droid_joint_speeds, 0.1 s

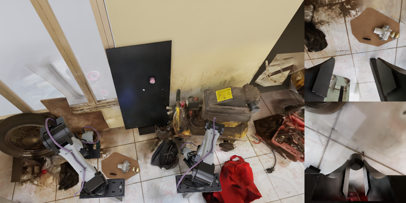R joints -25 190 59 48 -16 -62, 172 -289 73, 23 20 -95, 62 -78 -2, 26. L joints 35 122 26 25 14 33, 215 354 324, 40 -1 -92, 0 -100 1, 86. Camera -148 -25 1443, 54 -1 -84, -5 -100 -2

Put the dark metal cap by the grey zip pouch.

[0.02, -0.01, 0.01, -0.02, 0.00, 0.02, 1.00, 0.00, 0.00, 0.00, 0.00, 0.00, 0.00, 0.00]
